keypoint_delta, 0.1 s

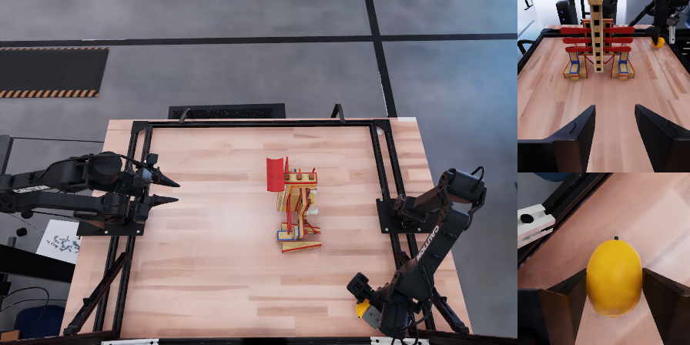R 320 988 15, -18 97 -19, -72 0 69, 45. L -228 771 296, 88 48 -1, 0 -1 -100, 37. Camera 1024, 0 91 42, 100 0 0

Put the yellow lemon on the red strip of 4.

R496457507463500530530500468 L504502501497504494498504503
